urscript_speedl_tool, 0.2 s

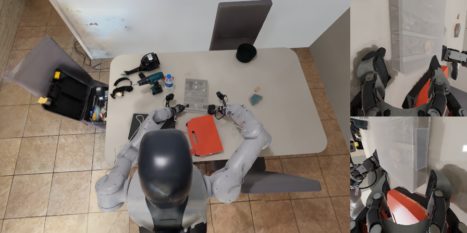R 225 1197 470, -73 60 33, 62 79 -6, 66. L 61 1196 484, 69 54 47, 64 -77 -6, 67. Camera 1241, -1 95 32, 100 1 0

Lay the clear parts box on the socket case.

speedl(in_tool([-0.010, -0.020, 0.025, 0.00, 0.00, 0.00]), a=5) # right
rq_move(115) # right
speedl(in_tool([-0.021, 0.027, 0.023, 0.00, 0.00, 0.00]), a=5) # left
rq_move(116) # left
